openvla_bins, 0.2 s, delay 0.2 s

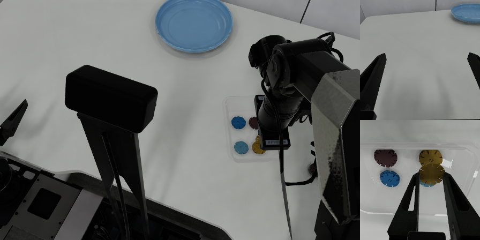R 165 37 713, -2 47 88, 3 88 -47, 28. L -343 -45 682, 40 -78 47, 91 38 -14, 97. Camera 690, 0 -49 -87

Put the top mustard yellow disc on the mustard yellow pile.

128 129 131 128 128 128 69 128 128 128 128 128 128 255
